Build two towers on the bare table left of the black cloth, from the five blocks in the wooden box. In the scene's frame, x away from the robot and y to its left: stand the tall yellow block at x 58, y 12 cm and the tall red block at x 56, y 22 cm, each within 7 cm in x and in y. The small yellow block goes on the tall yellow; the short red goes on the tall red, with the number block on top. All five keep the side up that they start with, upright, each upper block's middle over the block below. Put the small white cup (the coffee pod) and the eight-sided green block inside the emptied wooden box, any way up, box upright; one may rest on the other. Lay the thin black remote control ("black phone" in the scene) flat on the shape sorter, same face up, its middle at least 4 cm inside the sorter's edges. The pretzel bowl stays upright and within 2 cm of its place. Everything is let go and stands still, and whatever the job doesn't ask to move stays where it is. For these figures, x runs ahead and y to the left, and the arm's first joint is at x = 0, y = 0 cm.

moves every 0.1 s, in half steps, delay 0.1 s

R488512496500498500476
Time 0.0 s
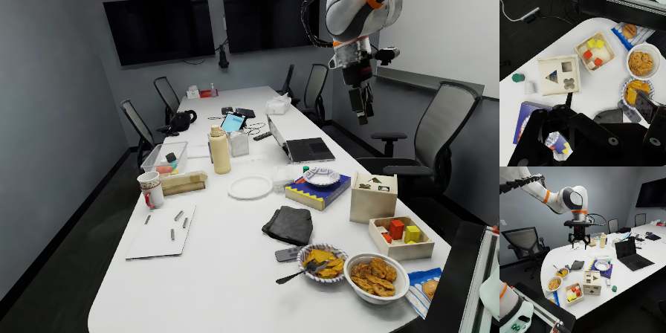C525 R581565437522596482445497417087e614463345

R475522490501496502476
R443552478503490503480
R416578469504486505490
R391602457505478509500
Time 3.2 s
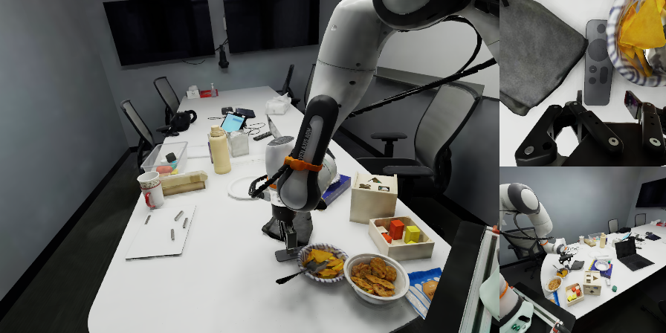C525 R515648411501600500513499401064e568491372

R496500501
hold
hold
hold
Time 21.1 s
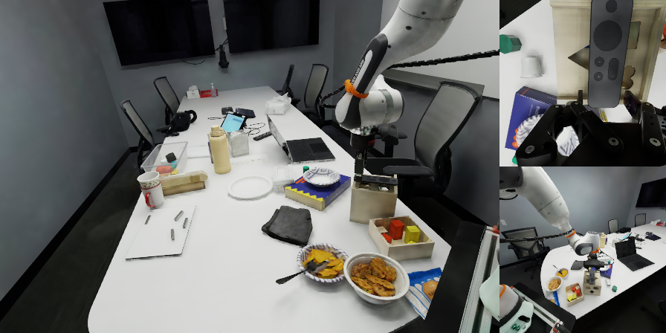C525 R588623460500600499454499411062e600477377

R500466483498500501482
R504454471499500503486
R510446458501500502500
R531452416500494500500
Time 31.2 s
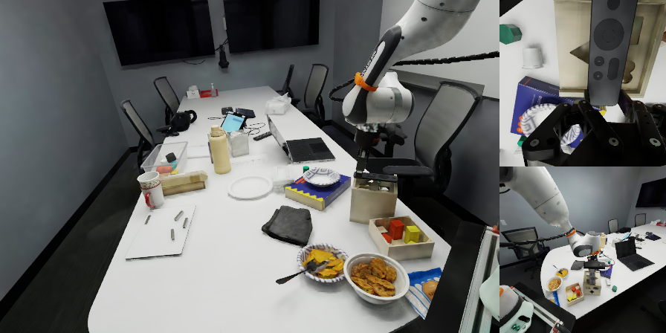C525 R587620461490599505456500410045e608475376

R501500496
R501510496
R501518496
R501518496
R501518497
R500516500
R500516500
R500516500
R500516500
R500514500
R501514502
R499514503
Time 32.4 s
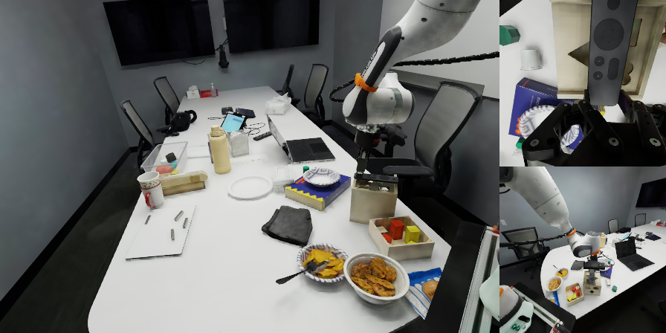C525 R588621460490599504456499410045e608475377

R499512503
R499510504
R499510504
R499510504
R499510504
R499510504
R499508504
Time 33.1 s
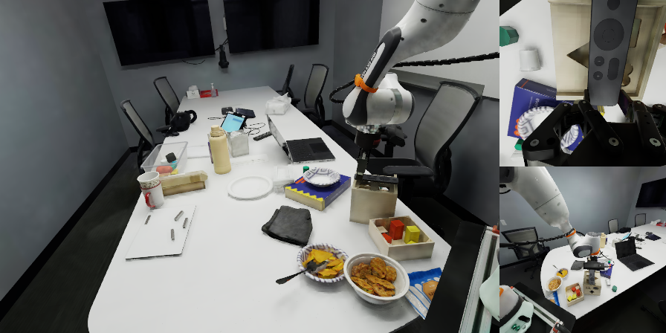C525 R588621460490599503456499410045e608475377

R498506507
R498502507
R498500507
R498500507
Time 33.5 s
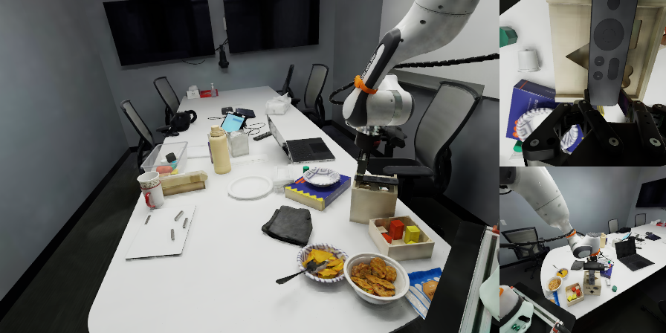C525 R588622460490599503456499410045e608475377

R498500507
R498500507
R498500507
R498502505
R497502503
hold
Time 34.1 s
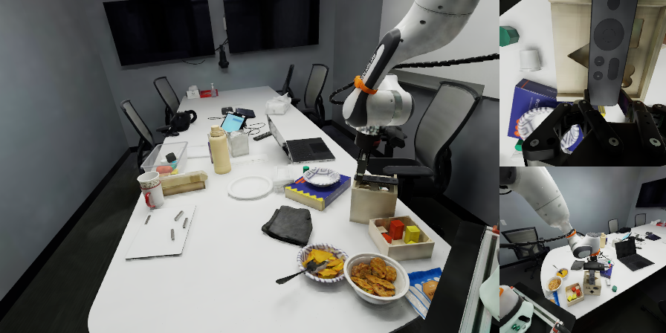C525 R588622460490599504456499410045e608475378

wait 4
R499502503500500500517
R498500501500500500517
R498500501500500500517
R500500500500502500510
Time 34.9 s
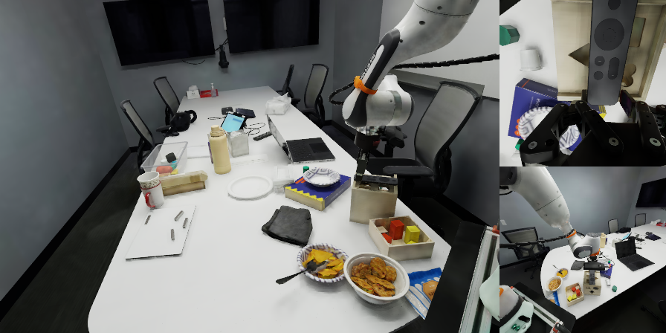C525 R588622461490599504456500410056e608476378

hold
hold
hold
hold
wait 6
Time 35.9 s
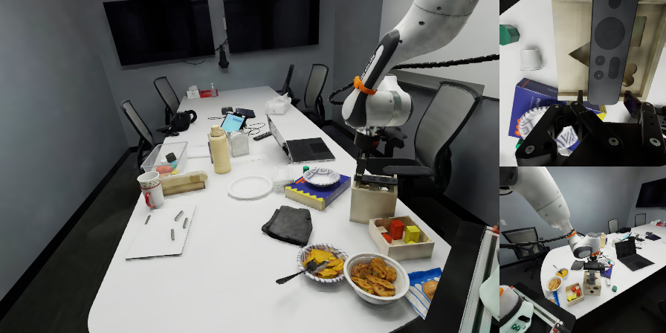C525 R587622461490599504456500410062e607476378

hold
R501494491497500499500
R502488482
R502474482
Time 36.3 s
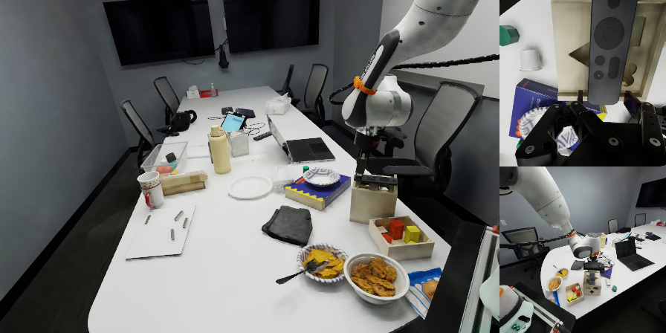C525 R587622461490599504455500411062e607476378

R502462482
R503436480
R506416475498496501500
R522412462504492499500
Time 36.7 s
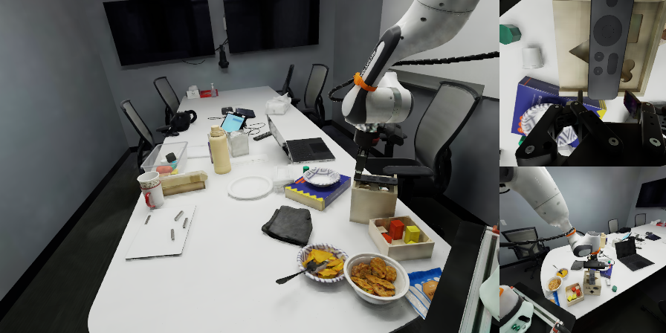C525 R587619461490599505455500411062e608474375

R538416448508488497500
R561442399506478494500
R580464358501468491500
R592484331499460485500
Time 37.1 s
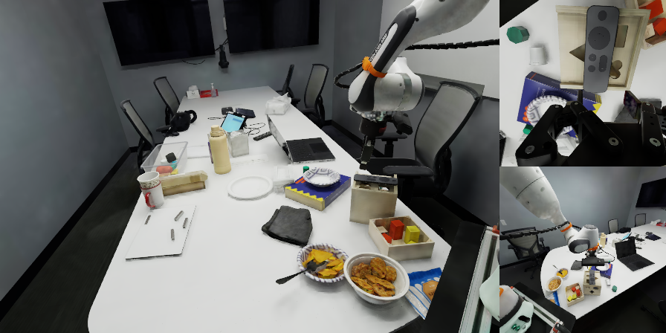C525 R590609456490599507459502409062e610469365

R596494320500456483500
R593516322502454482479
R587538324503454484479
R573590333497456486483
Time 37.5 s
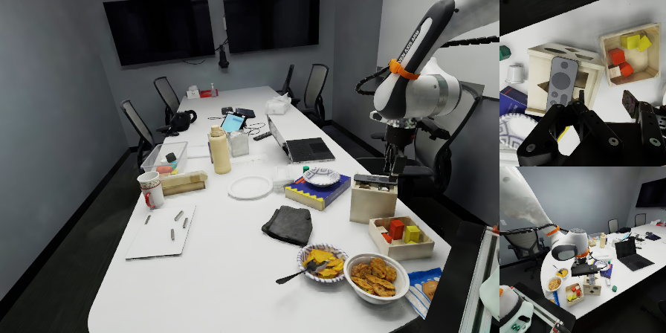C525 R603611433496600504476503403053e614464352

R562634343491460488493
R544640393493468492500
R529638439494476496500
R516610486496484499500
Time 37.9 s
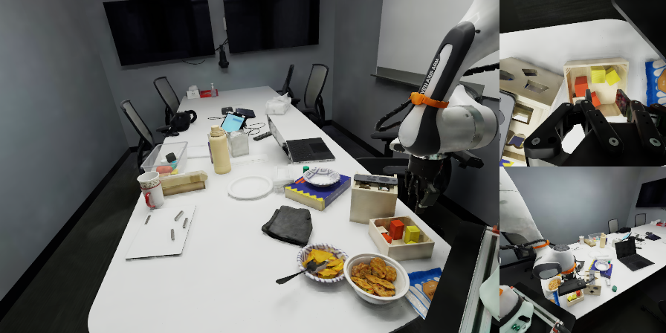C525 R611627411501600501492501400041e614465356

R507588512496490501500
R502556523499492503500
R499532522499494503500
R497516514501494502500
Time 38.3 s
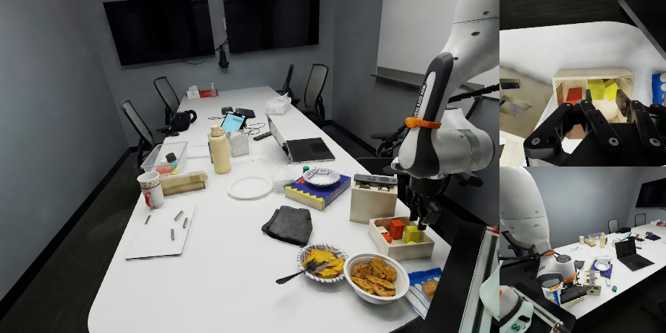C525 R613639410501600499495499400041e614472373

R497506510501494502500
R498502505501494502500
R499500504501494502500
R499500504500494500500
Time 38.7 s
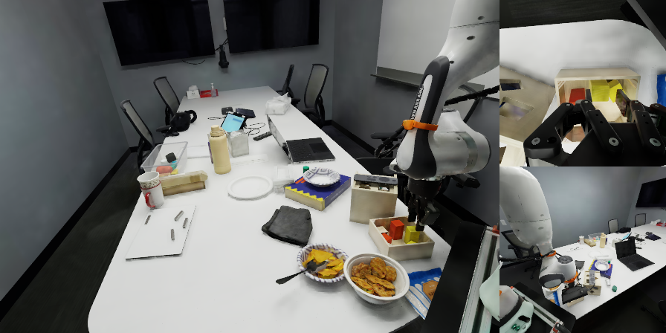C525 R612640412501600499495499400041e614473375

R501500504500494500500
R501500502500494500500
R501500502500494500500
R501500502500494500500
R501500502500494500500
R501500502500494500500
hold
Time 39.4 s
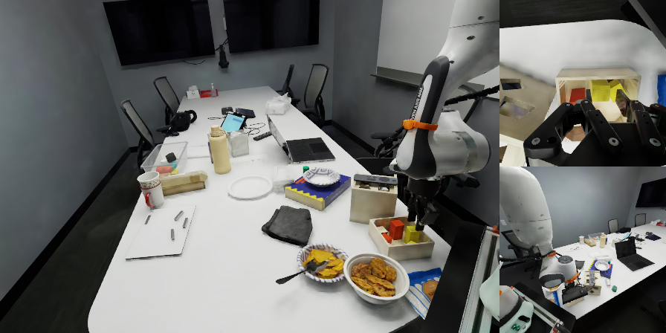C525 R612640412501600499496499400041e614473375

hold
hold
hold
hold
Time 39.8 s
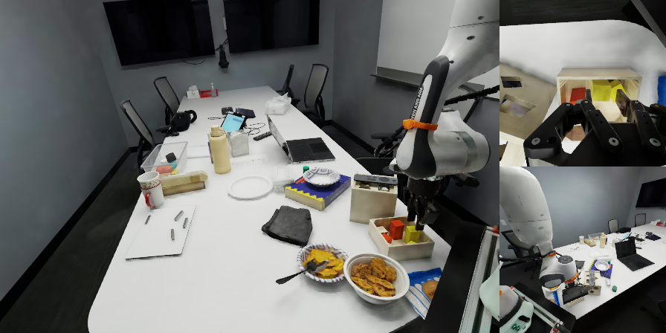C525 R612640412501600500498500400041e614474375

hold
R499510498
R499520498
R500536500
R501550502
R501552502
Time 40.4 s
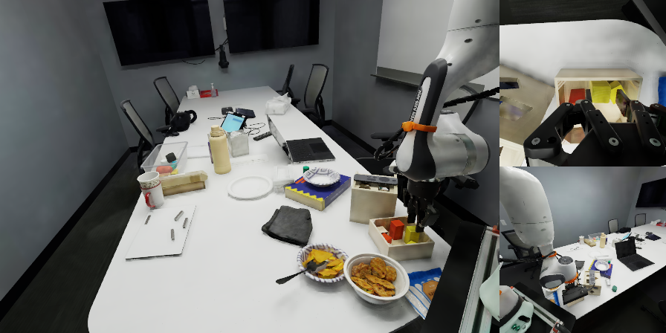C525 R612642412501600499498499400041e614475378

R501550502
R501536504
R501520504
R502510506503500501460
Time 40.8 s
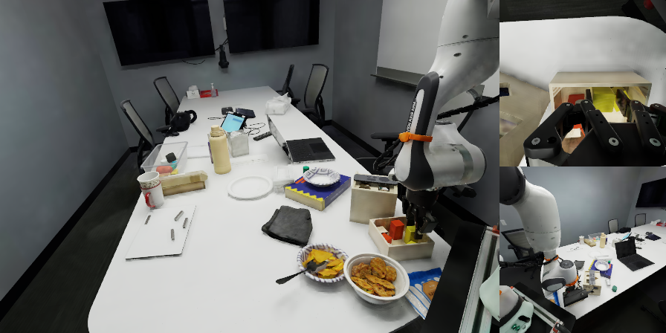C525 R612648411501600498498499400041e614480385

R502502506503500501460
R501500504503500501463
R501500502503500501471
R501500502503500501472
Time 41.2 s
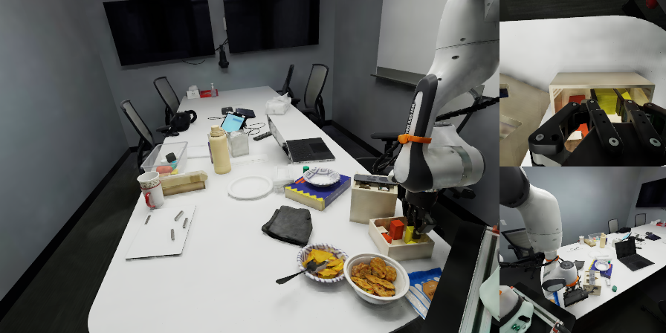C525 R612649412501600499498499400028e614481386

R501500502503500501472
hold
hold
hold
hold
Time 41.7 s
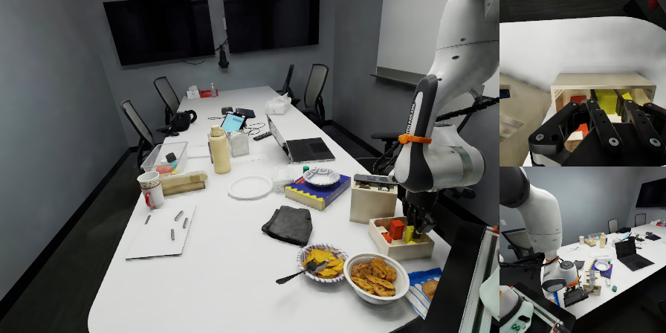C525 R612649412500600499498499400028e614481386

R498494490
R498490484497500499490
R499478485
R498466488
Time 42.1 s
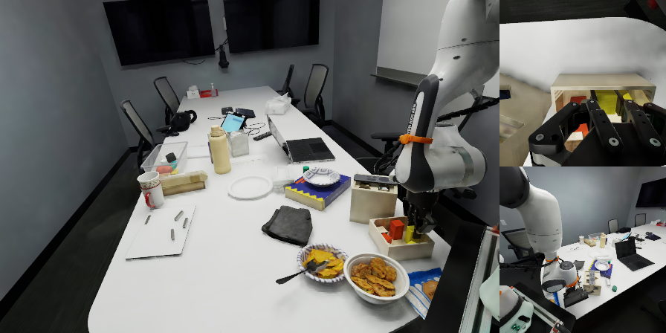C525 R613649412500600500498500400028e615481386

R498436490
R497406492
R497388492
R496382489
